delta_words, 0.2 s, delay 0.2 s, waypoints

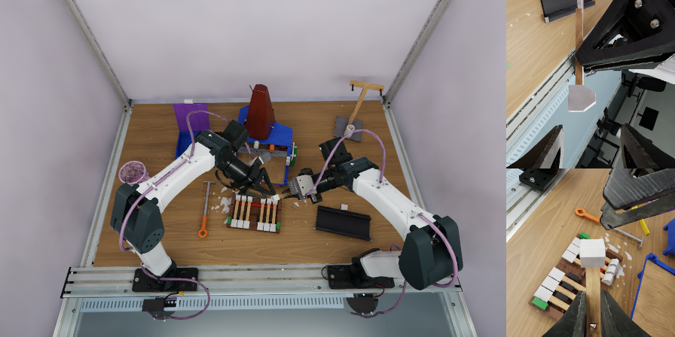R 96 778 355, -84 53 -10, -31 -31 90, 9. L 34 743 342, 75 53 -39, 52 -84 -14, 39. Camera 968, -1 87 50, 100 1 0

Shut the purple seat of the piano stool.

R left 4 down 4 away 2 tipnear 1 cw 5 close 9 L left 45 up 6 away 8 tipaway 2 ccw 2 tipleft 3 open 16
